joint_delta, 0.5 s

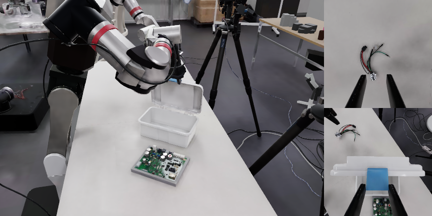R joints -60 -48 49 -120 127 -78 108, 337 -38 266, 23 34 -91, 83 -55 0, 47. L joints -65 81 -88 -104 64 39 50, 313 339 144, 14 -2 -99, -21 -98 -1, 40. Camera 124 -1061 749, 14 85 -51, 99 -16 0

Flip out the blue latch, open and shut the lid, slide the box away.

R402512562553436476528489 L500478498586588498552503
